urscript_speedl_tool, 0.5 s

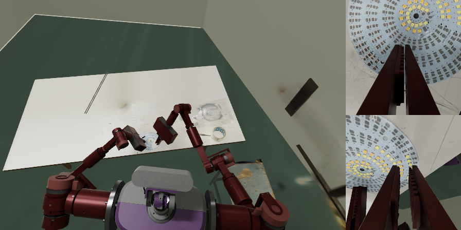R -65 1137 548, -40 86 -31, 62 1 -79, 7. L -162 1154 560, 36 90 25, 57 0 -82, 0. Camera 1171, 2 83 56, 100 -3 0

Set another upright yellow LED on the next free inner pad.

speedl(in_tool([-0.005, 0.001, -0.008, 0.06, 0.00, 0.13]), a=5) # right
rq_move(238) # right
speedl(in_tool([0.000, 0.000, 0.000, 0.00, 0.00, 0.00]), a=5) # left
rq_move(255) # left
